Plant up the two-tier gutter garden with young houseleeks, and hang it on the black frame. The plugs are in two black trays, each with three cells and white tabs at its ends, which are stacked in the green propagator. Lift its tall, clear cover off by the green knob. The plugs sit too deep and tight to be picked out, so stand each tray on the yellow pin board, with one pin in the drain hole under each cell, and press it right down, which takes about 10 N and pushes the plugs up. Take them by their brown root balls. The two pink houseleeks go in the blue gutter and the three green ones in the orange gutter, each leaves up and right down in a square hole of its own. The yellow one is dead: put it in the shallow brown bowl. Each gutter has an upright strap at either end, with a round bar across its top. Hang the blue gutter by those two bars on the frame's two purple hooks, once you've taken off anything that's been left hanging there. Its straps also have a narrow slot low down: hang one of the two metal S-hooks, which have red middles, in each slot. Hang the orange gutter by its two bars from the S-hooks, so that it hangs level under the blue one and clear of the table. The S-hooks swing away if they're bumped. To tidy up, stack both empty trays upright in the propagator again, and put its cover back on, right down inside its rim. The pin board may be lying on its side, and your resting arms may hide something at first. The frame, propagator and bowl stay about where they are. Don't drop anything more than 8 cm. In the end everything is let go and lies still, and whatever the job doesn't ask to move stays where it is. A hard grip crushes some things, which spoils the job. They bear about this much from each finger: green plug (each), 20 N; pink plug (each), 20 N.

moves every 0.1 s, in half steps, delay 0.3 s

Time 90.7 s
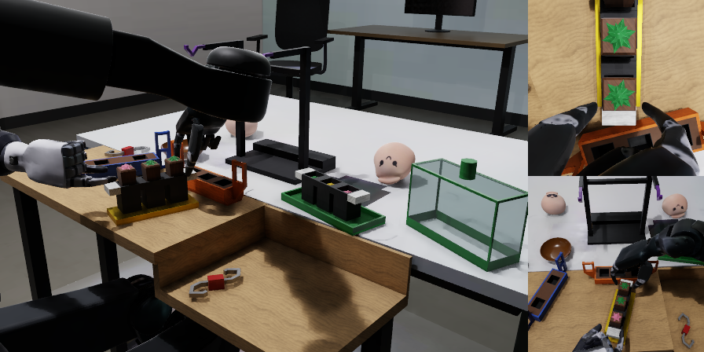C519 R461583496478597487450500586044e488529421 L427580483584517551551501414045e326560520

L502494498
L502496500
hold
hold
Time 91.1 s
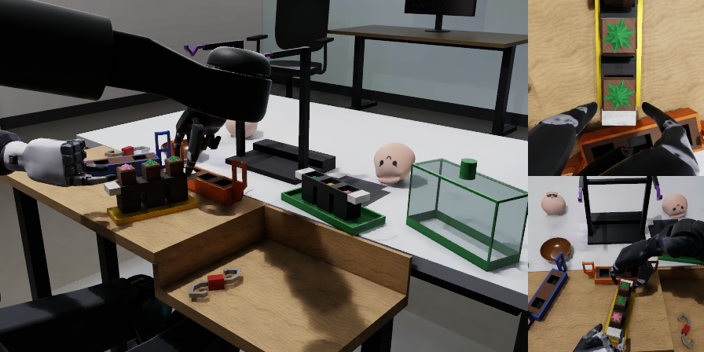C519 R461583496478597487450500586044e488529421 L427579482585516550551500414045e327560520

hold
L506500501
L515502504
L523506506
L528508510
L530508507
L528508508
L523506506e515514491
